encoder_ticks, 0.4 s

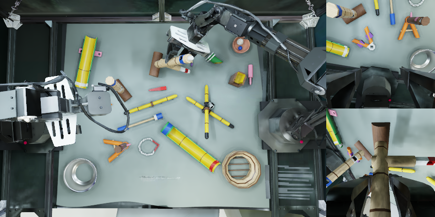R joints -45 19 2 45 65 31, 215 -32 141, -35 55 -75, -16 -83 -53, 26. L joints 8 -17 6 -2 103 -3, 31 228 289, -4 3 -100, -98 -18 3, 55. Camera 3 -2 854, 7 0 -100, 0 -100 0
1541,2260,2074,2562,2782,2403,26,2142,1853,2115,2021,3220,2010,55

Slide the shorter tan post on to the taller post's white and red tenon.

1553,2115,2167,2506,2818,2386,0,2207,1991,1968,2003,3287,1979,54
